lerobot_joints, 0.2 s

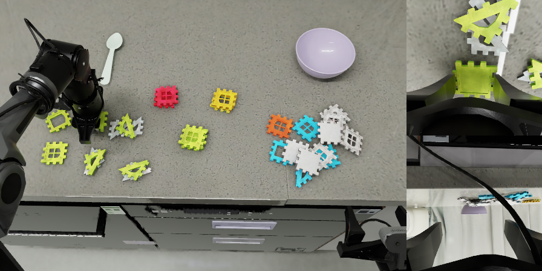R joints 1 -1 1 1 27 0, 169 -296 66, 92 10 -38, -9 100 3, 85. L joints -9 111 -85 6 67 -103, 384 268 31, 10 13 -99, -99 -4 -10, 47. Camera 4 -5 715, 45 4 -89, 2 -100 -3
{"right_j1.pos": 0.8, "right_j2.pos": -0.6, "right_j3.pos": 1.4, "right_j4.pos": 1.4, "right_j5.pos": 26.8, "right_j6.pos": -0.5, "right_grip.pos": 100, "left_j1.pos": -8.6, "left_j2.pos": 111.3, "left_j3.pos": -85.0, "left_j4.pos": 6.2, "left_j5.pos": 67.4, "left_j6.pos": -103.4, "left_grip.pos": 55}

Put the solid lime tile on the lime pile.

{"right_j1.pos": 0.8, "right_j2.pos": -0.6, "right_j3.pos": 1.4, "right_j4.pos": 1.4, "right_j5.pos": 26.8, "right_j6.pos": -0.5, "right_grip.pos": 100, "left_j1.pos": -8.4, "left_j2.pos": 110.4, "left_j3.pos": -85.5, "left_j4.pos": 5.9, "left_j5.pos": 68.4, "left_j6.pos": -103.0, "left_grip.pos": 2}
